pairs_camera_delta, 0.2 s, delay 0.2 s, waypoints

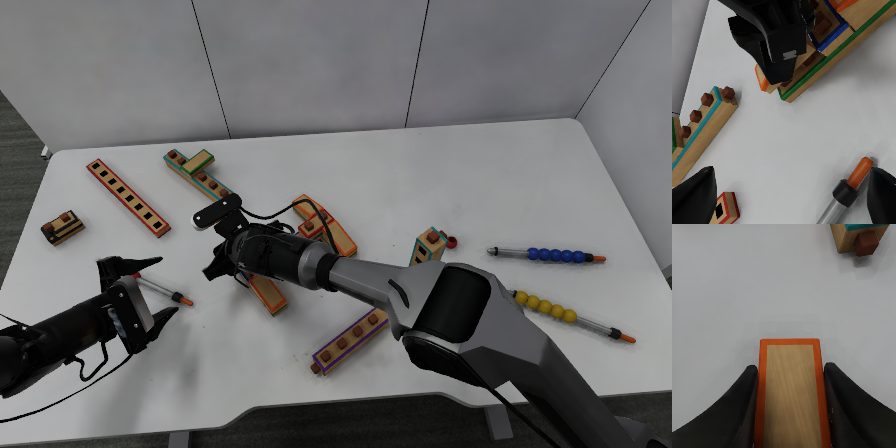R -178 42 755, -40 1 92, 76 -55 34, 31. L -277 99 676, 43 -26 86, 22 96 18, 77. Camera 704, -1 -54 -84

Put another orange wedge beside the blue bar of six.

R: position x=+2 y=+5 z=+5 rotation rx=+0.4 ry=-0.2 rz=+0.1 grip=-31 | L: position x=-1 y=-1 z=+0 rotation rx=+0.5 ry=-0.4 rz=-0.1 grip=+1
